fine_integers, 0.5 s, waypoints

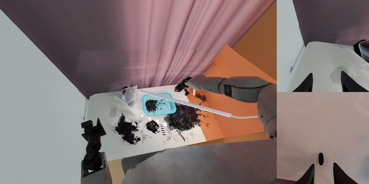R 521 -589 23, 23 14 -96, -24 97 8, 26. L 421 192 331, 92 -8 -38, -8 -100 0, 39. Base. Head -26 58. Camera 179 27 915, 47 -22 -85, -42 -91 1
52138,-58923,2325,-3366,28668,1584,2589,42136,19185,33050,25650,-1066,17264,3868,0,0,0,-4544,10062

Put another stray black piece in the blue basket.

52104,-58933,1626,-3356,28672,1574,2612,42139,19185,33040,25650,-1061,17287,4002,0,0,0,-4545,10072
